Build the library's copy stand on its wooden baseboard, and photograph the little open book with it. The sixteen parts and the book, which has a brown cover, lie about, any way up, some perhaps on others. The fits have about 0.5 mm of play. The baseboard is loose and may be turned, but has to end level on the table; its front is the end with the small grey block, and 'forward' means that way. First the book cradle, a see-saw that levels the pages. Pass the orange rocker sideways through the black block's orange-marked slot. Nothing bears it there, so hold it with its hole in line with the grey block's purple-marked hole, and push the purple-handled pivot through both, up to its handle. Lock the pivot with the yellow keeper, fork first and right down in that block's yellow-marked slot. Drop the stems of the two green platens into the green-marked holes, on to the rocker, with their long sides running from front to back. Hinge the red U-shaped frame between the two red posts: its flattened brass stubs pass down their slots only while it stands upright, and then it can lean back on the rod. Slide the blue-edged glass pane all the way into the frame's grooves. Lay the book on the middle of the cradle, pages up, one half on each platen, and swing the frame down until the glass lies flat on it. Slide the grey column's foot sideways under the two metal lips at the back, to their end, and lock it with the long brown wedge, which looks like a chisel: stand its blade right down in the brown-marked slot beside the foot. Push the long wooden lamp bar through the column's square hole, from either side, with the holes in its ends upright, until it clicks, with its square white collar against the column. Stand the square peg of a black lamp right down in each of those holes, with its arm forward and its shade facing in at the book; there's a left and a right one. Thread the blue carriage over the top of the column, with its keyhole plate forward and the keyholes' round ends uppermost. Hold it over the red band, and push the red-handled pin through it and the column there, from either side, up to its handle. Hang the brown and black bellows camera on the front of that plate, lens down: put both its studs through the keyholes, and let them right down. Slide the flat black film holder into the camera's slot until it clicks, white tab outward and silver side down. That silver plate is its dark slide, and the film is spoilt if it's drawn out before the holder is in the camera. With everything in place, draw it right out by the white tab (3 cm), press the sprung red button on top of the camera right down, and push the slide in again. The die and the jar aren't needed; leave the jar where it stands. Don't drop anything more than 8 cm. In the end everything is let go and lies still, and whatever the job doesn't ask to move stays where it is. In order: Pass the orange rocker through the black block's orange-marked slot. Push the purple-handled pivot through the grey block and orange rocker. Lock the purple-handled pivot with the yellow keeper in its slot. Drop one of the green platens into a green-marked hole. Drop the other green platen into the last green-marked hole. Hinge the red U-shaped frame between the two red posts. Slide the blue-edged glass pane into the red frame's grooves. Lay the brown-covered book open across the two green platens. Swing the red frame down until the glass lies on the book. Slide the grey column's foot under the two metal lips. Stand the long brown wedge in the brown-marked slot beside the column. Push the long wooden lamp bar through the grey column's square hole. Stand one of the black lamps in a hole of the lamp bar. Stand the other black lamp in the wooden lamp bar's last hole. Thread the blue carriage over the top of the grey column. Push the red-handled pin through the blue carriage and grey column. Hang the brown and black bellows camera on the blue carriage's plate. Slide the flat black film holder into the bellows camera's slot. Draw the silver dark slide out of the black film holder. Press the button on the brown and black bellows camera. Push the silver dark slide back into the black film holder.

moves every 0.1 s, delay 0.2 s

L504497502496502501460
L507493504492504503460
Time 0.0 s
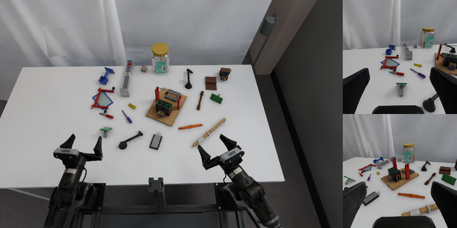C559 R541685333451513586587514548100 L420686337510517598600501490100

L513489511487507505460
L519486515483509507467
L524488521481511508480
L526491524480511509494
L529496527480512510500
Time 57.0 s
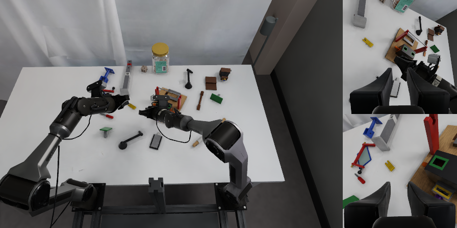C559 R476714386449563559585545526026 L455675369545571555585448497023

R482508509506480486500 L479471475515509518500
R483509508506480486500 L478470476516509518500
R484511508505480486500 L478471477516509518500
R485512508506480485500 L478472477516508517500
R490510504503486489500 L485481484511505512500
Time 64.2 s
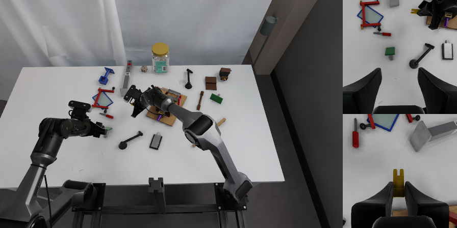C559 R460720394457584534544487589017 L428684346513589543597497476059

R514493488504489488490 L493535517485496504500
R515493489504489488490 L493535521485496504500
R515494489504488488490 L493533524486496504500
R516493489505487486490 L494531528488496503500
R517493489505486485490 L495530531490496503500
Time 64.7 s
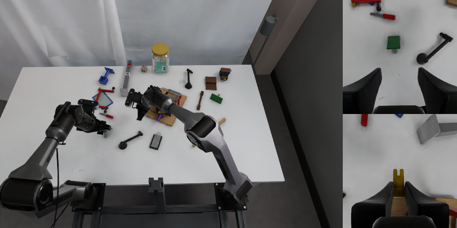C559 R465718390466588532527476593017 L425700352506598521598498481059

R515493491504489487490 L496523526493497502500
R516493491504488486490 L498519516496498501500
R518493491505487484490 L499517508
R521492491505485482490 L500512505
R522491491506484481490 L500508502
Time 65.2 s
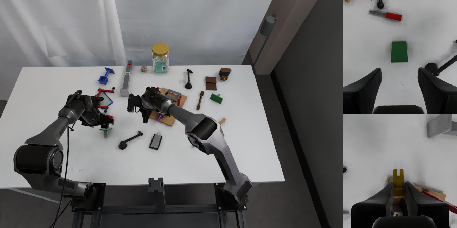C559 R471717386478592532506468595017 L423711361503600509599499484059

R522492491505484480490 L499505499
R522493492505484480490 L499504498
R521493493505484480490 L499504498
R521493494506484480490 L500504498
R520493494506484480490 L500502498
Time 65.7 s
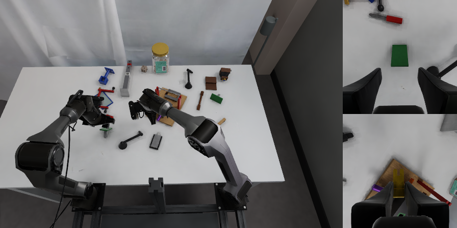C559 R479715383495593536476464590017 L423712362503599510599499484059

R519494495505484480490
R518493496505484480490
R518493497505484480490
R517493497505484479490
R516493498505484479490
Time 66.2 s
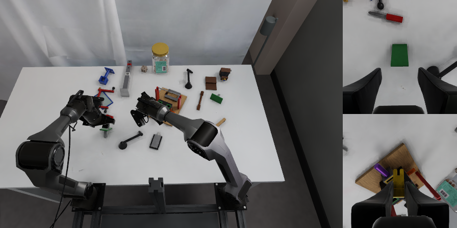C559 R485713382509589544447467578017 L423713362502600509599499485059

R514495500505484479490
R514497501505484479490
R511498504505484479490
R510499506505484479490
R507503508505485480490
